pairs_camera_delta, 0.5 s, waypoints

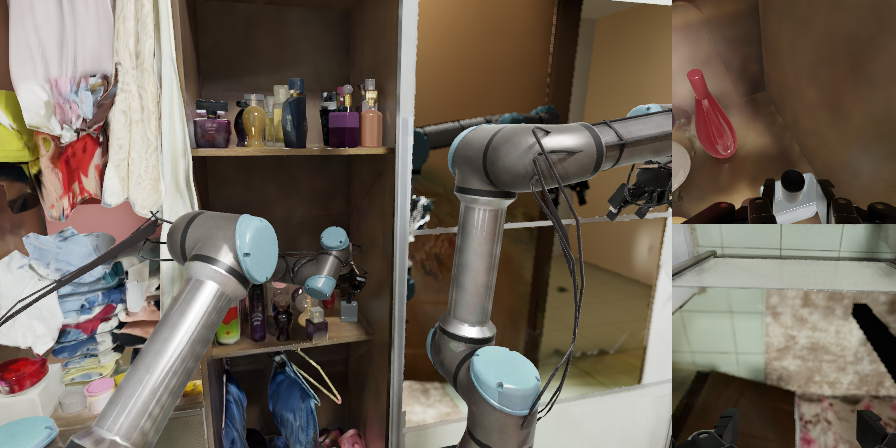R 742 -16 1036, -11 75 65, -97 7 -24, 88. L 41 227 1342, 15 61 78, 97 5 -23, 35. Camera 634, 0 -97 -22

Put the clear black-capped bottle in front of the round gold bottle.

R: rotation rx=+0.0 ry=+0.0 rz=-0.1 | L: position x=+3 y=+15 z=+22 rotation rx=+0.1 ry=+0.0 rz=-0.1 grip=-1
